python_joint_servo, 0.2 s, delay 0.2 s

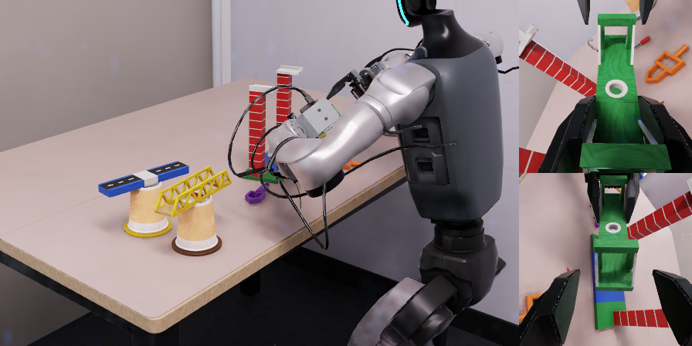R joints -28 -83 37 -12 19 -35 27, 242 -93 129, 28 87 -41, 71 11 70, 61. L joints -30 65 -40 -18 -11 -18 -19, 252 11 104, 33 -92 -21, -71 -10 -69, 36. Camera -489 1169 564, 55 -75 -37, -80 -60 1
right.servo_j([-0.494, -1.450, 0.638, -0.215, 0.338, -0.617, 0.466])
right.gripper.move(0.061)
left.servo_j([-0.522, 1.142, -0.706, -0.318, -0.184, -0.309, -0.333])
left.gripper.move(0.036)

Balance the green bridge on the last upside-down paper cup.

right.servo_j([-0.563, -1.301, 0.681, -0.219, 0.264, -0.506, 0.468])
right.gripper.move(0.062)
left.servo_j([-0.522, 1.142, -0.706, -0.318, -0.184, -0.308, -0.333])
left.gripper.move(0.024)
